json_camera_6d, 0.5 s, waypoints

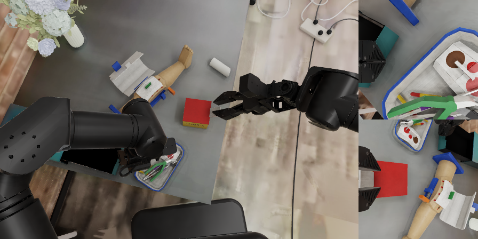R 129 -39 826, -63 14 76, 14 -95 29, 30. L -190 131 864, -46 14 88, 19 98 -5, 0. Camera 901, 0 -29 -96
{"right": {"position": [0.129, -0.039, 0.826], "rotation": [-0.760, -0.292, -0.581, 0.141, -0.946, 0.291], "gripper": 0.030}, "left": {"position": [-0.190, 0.131, 0.864], "rotation": [0.868, -0.147, 0.474, 0.194, 0.980, -0.052], "gripper": 0.000}}

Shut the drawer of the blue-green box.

{"right": {"position": [0.129, -0.039, 0.826], "rotation": [-0.760, -0.292, -0.581, 0.141, -0.946, 0.291], "gripper": 0.030}, "left": {"position": [-0.221, 0.125, 0.866], "rotation": [0.868, -0.143, 0.475, 0.194, 0.979, -0.059], "gripper": 0.000}}
